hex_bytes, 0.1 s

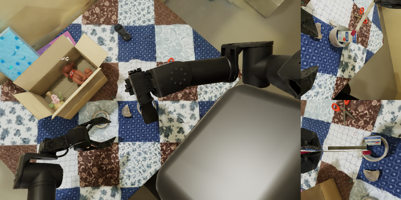R -54 801 217, -11 94 31, -94 0 -33, 3. L -154 863 27, 74 62 25, 32 0 -95, 62. Camera 1015, 0 98 17, 100 0 0

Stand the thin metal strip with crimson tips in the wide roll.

82D80684E7F8803800FFF800800800800800800595
